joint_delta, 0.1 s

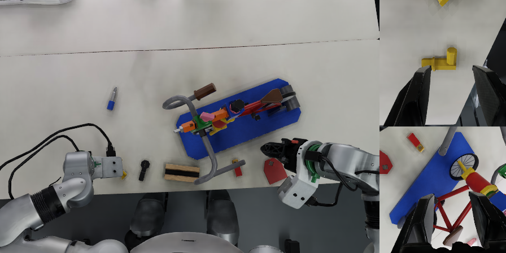R joints -139 -100 127 0 21 -62 60, 223 -165 212, 15 47 -87, 28 82 49, 33. L joints -56 90 -69 -42 1 65 -71, 173 263 54, -8 23 -97, -99 -14 5, 38. Camera 176 -7 862, 15 2 -99, 3 -100 -1

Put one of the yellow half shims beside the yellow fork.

R500500500500500500500501 L501501489501512509494501
